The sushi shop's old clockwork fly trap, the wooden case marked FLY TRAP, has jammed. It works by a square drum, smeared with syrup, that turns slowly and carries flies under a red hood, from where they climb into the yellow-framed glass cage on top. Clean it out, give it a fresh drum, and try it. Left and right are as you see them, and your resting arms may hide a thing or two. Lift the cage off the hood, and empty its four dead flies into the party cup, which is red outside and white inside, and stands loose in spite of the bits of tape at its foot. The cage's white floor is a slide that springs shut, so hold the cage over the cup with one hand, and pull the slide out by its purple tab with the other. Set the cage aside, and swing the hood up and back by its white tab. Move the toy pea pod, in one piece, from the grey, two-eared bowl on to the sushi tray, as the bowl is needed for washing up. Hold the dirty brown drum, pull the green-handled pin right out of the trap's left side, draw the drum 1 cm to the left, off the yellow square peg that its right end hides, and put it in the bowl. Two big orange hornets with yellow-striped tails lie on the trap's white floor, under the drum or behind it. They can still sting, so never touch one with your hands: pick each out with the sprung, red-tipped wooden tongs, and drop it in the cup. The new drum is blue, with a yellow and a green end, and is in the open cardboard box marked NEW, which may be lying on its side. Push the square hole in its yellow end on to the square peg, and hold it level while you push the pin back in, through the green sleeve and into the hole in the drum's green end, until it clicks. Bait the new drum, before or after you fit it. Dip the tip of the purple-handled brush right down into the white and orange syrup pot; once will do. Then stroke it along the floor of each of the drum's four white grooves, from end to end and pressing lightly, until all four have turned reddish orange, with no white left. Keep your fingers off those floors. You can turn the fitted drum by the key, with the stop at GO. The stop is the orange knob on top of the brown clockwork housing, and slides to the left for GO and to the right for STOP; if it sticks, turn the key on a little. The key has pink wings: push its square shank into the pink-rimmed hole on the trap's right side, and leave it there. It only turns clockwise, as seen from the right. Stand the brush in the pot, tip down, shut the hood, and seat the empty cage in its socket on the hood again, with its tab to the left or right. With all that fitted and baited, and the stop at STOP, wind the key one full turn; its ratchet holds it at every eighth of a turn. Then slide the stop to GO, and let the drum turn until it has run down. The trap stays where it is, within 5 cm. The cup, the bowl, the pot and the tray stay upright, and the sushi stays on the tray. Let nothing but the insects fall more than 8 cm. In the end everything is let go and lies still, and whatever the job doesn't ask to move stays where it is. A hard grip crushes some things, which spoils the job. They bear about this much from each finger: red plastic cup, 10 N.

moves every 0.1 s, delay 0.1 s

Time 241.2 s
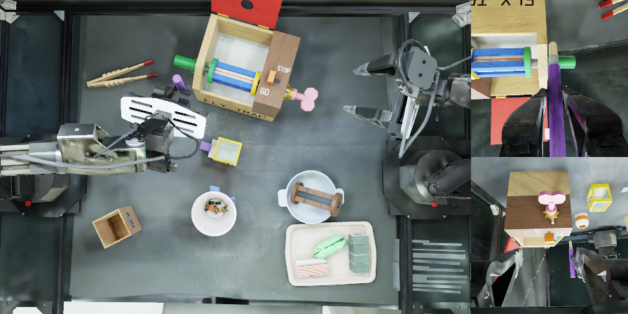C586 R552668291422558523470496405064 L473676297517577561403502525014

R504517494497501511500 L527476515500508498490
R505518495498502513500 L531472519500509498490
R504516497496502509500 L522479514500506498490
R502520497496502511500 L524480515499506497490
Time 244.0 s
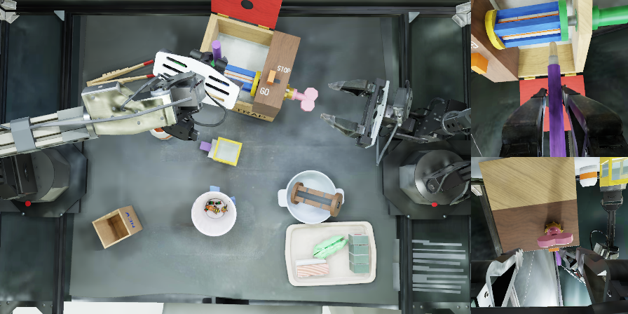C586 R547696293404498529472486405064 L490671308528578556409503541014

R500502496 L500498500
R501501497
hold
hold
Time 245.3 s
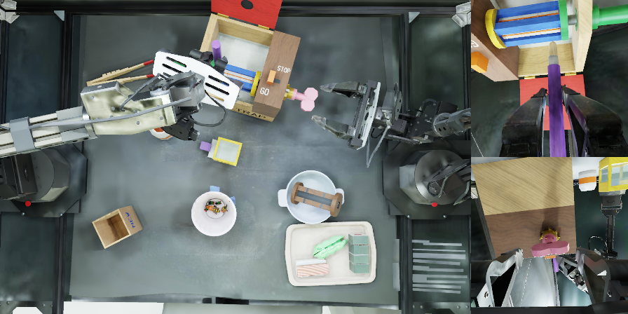C586 R542697292404500529472488405064 L490671308528578556409504541014

R488496504504500501500
R488496505503500501500
R488497505503500500500
R490498504
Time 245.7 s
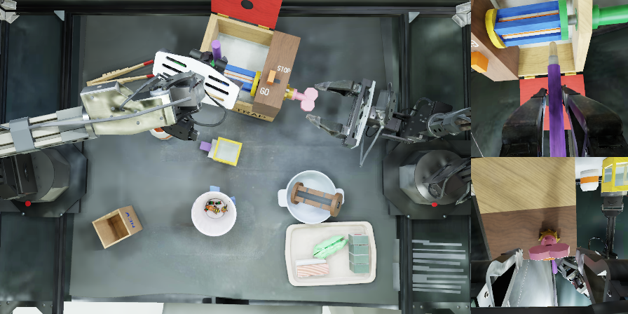C586 R539697293404500529471491405064 L490671308528578556409504541014

R493497503
R495496503
R496496503
R496496503
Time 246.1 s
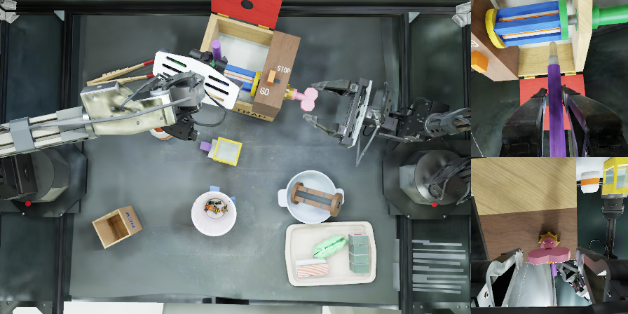C586 R538697293404501529471491405064 L490671308528578556409504541014

R496496502
R497496502
R498497501
hold
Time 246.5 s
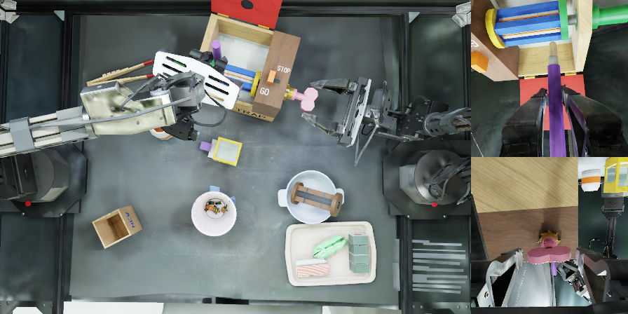C586 R537696294404499528472492404064 L490671308528578556409504541014

hold
hold
hold
R501500500500500500476 L500501500
R501500500500500500476 L500501502
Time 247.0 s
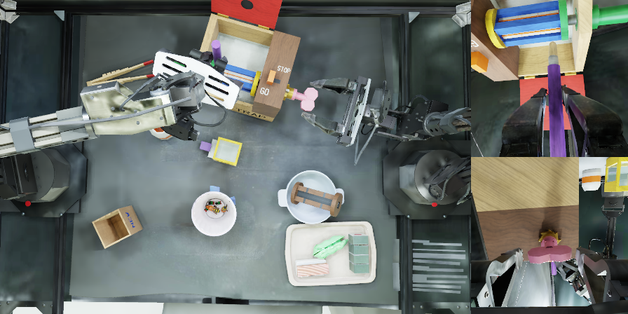C586 R537696294404499528472492404055 L490671308528578556409504541014

R500500500500500500486 L500506502
R500500500500500500488 L499513502
R501500500500500500488 L498516502
R501500500500500500488 L498518501
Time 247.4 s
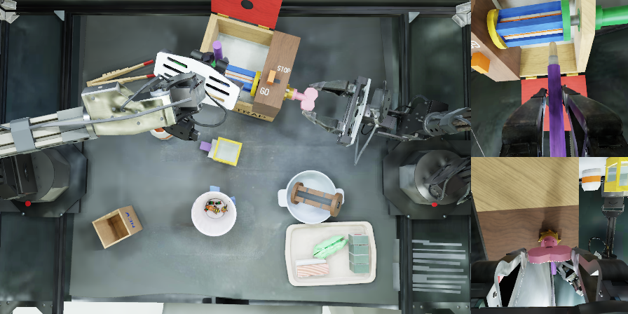C586 R537696294404499528472492404053 L490672308530577556409505542014

L498516502
L498515502
L498514502
L498513502
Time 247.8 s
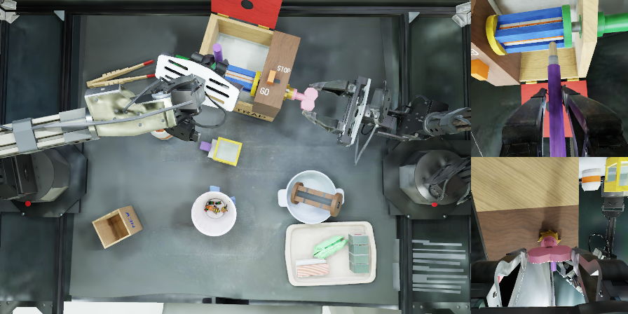C586 R537696294404499528472492404053 L490675308530577556409505542014

L498512502
L498510502
L498510502
L498510502
L499510501
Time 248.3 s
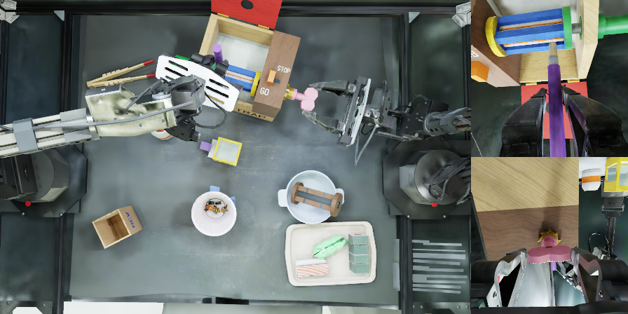C586 R537696294404499528472492404053 L490676308530577556409505542014

L501507500
L504505499
L508504498
L511502497
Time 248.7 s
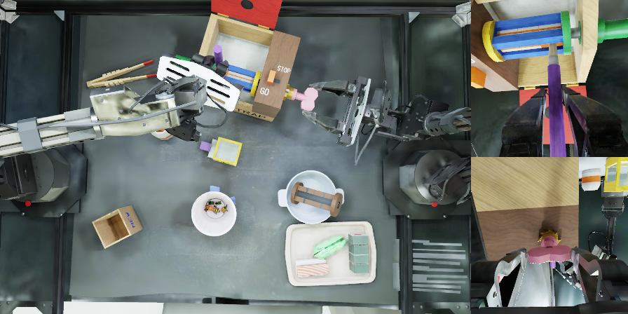C586 R537696294404499528472492404053 L491677309529578556409504541014

L513502495
L515502493
L515501492
L515500491
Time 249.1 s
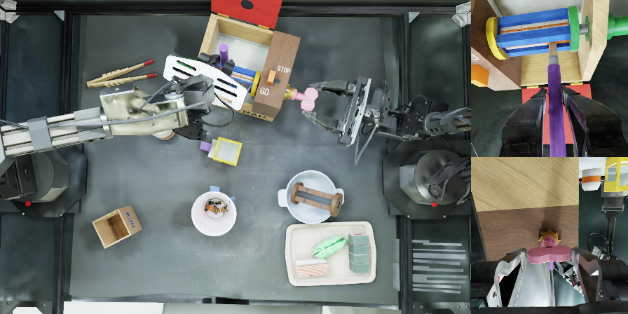C586 R537696294404499528472492404053 L494677309528577557408503540014

L515501490
L515501490
L516501490
L516500490
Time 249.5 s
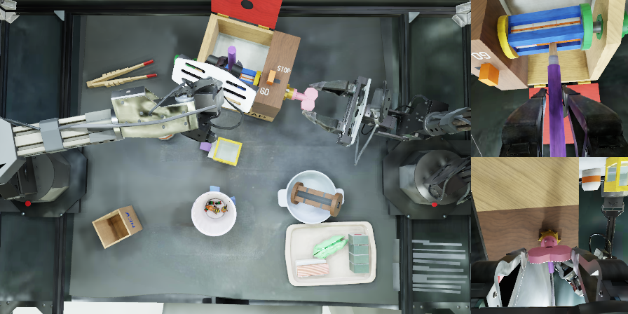C586 R537696294404499528472492404053 L497677308528577557408503540014

L515501490
L515501490
L515501490
L515501490
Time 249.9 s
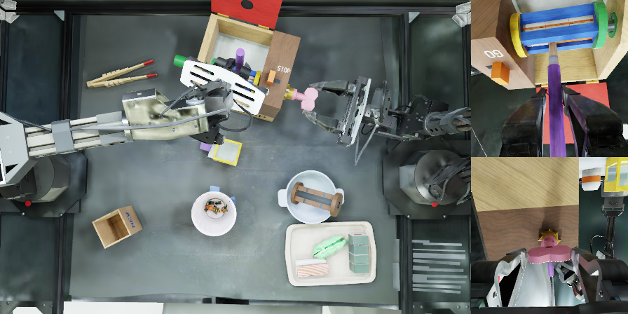C586 R537696294404499528472492404053 L501677307527577557408503540014

L515501490
L516501490
L515501490
L512501490
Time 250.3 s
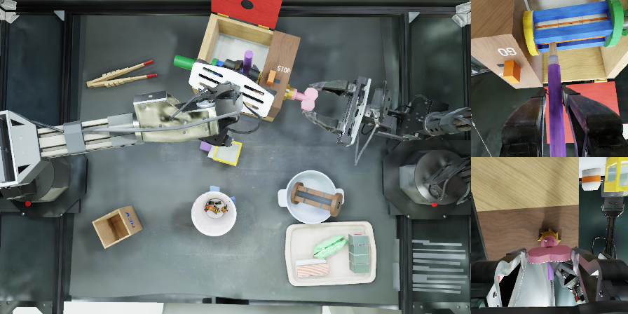C586 R537696294404499528472492404053 L505677306527577557408503540014

L507501492
L504496492
L503492493
L502490493
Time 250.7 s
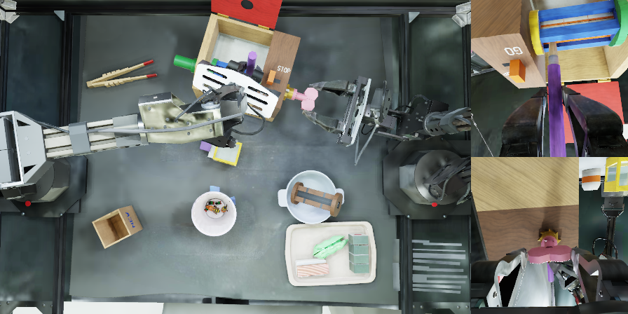C586 R537696294404499528472492404053 L506677306527578557408503540014

L502488495
L502488496
L502486496
L501486496
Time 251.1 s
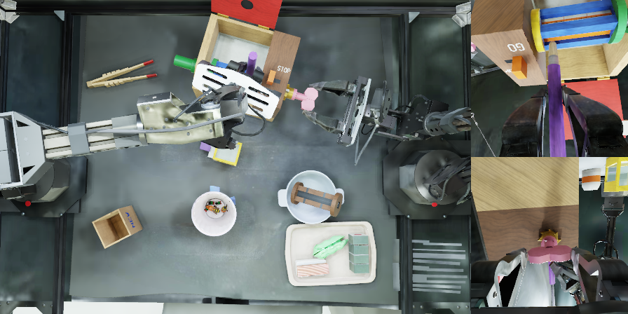C586 R537696294404499528472492404053 L506675305527578556408503540014

L501485496
L501487497
L502489497
L502490497
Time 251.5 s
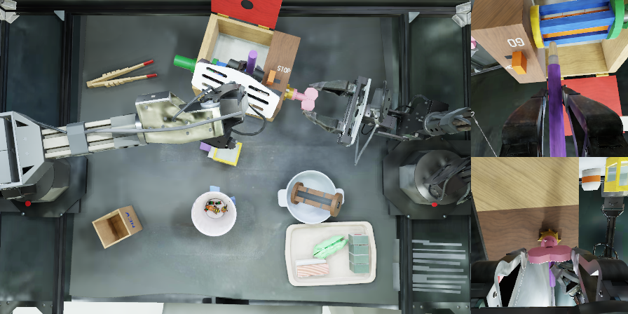C586 R537696294404499528472492404053 L506673305526578556408502540014

L501491496
L502492496
L502492496
L501492497
L500493498
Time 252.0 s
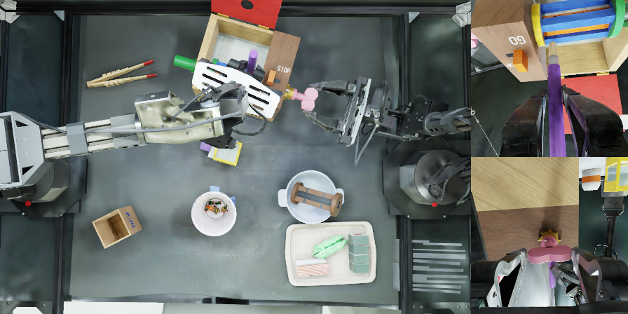C586 R537696294404499528472493404053 L506672305527578556408503540014

L500495499
L500497499
hold
hold
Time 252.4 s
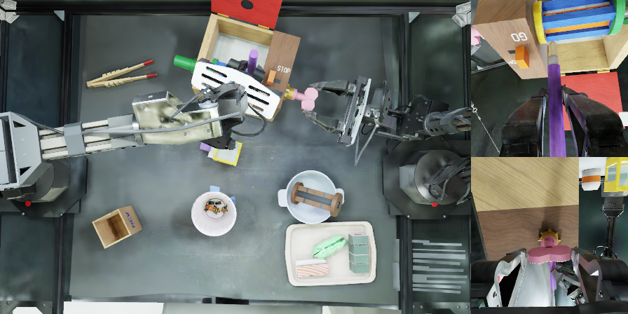C586 R537696294404499528472493404053 L506671304528578556409504541014

hold
hold
R499500500478500507490 L494501501
R500501500457500513490 L487501503
R500501500444500517490 L482503505
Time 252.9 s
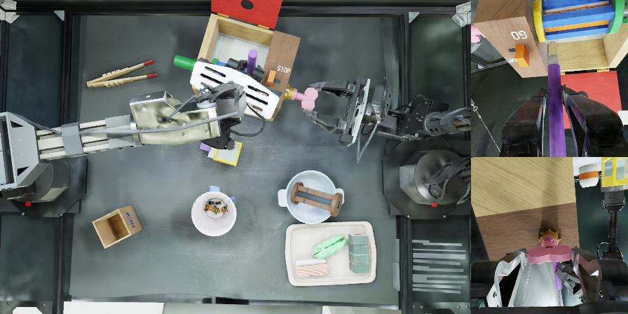C586 R537696294404499529473476407053 L505670304529578556409504541014

R500501500442500517490 L480505507
R500501500441500517490 L478505510
R500501500442500517490 L478506511
R500501500442500517490 L478506509
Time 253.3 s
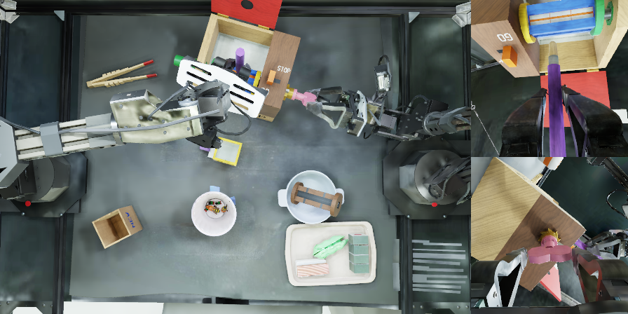C586 R537696294404498529486415449053 L500669305530577556409505542014

R499501500442500517490 L478508509
R500501500463500511490 L478507509
R500502501485500504490 L478508510
R500502500497500501490 L485508508
